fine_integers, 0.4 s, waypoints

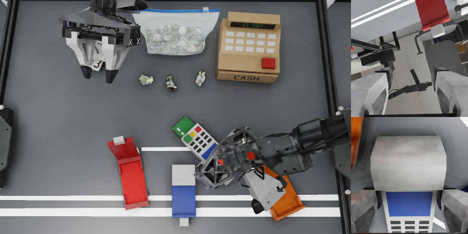R -23 -107 16, 13 15 -98, -70 72 2, 55. L 110 138 204, -82 10 -56, -28 -93 25, 42. Camera -158 -16 826, 28 1 -96, 0 -100 -1
-2330,-10748,1621,-11112,27462,1357,5495,10961,13763,20382,26410,-5711,-14205,4213

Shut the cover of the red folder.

-2330,-10747,1618,-11112,27462,1350,1434,4920,11903,16850,24864,1351,-17295,4168
